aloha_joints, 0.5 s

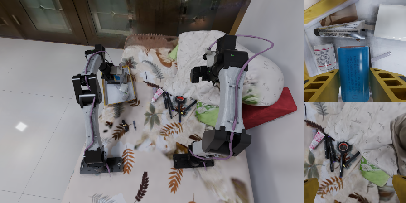R joints -12 78 98 -82 -6 -10, 283 -275 317, 48 0 -88, -1 -100 0, 94. L joints 1 142 129 -65 17 97, 532 195 70, 21 -29 -93, -96 9 -25, 36. Camera -179 -8 868, 54 -3 -84, -5 -100 0
[0.026, 2.475, 2.253, -1.129, 0.302, 1.689, 0.38, -0.215, 1.364, 1.719, -1.437, -0.096, -0.180, 1.00]

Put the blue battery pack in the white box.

[0.033, 2.513, 2.219, -1.064, 0.344, 1.717, 0.32, -0.215, 1.364, 1.719, -1.437, -0.096, -0.180, 1.00]
